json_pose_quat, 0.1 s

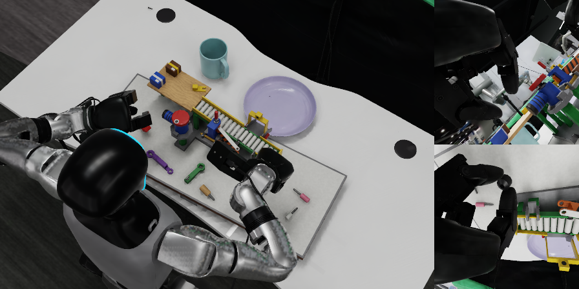R 289 -107 134, -19 26 -95, 97 20 -13, 15, tips -9 73 130, -7 98 128, -48 45 62. L 277 197 182, 86 0 -52, -14 96 -24, 25, tips 5 -73 131, 6 -102 130, -40 -46 63. Camera -286 -384 1383, 42 27 -86, 55 -84 0
{"right": {"position": [0.289, -0.107, 0.134], "rotation": [0.155, -0.631, -0.759, -0.040], "gripper": 0.015, "thumb": [-0.009, 0.073, 0.130], "index": [-0.007, 0.098, 0.128], "middle": [-0.048, 0.045, 0.062]}, "left": {"position": [0.277, 0.197, 0.182], "rotation": [0.486, -0.121, 0.863, -0.071], "gripper": 0.025, "thumb": [0.005, -0.073, 0.131], "index": [0.006, -0.102, 0.130], "middle": [-0.040, -0.046, 0.063]}}

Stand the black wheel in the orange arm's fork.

{"right": {"position": [0.296, -0.091, 0.161], "rotation": [0.092, -0.698, -0.710, -0.004], "gripper": 0.000, "index": [-0.007, 0.099, 0.128]}, "left": {"rotation": [0.486, -0.121, 0.862, -0.070], "gripper": 0.022, "thumb": [0.005, -0.072, 0.131]}}
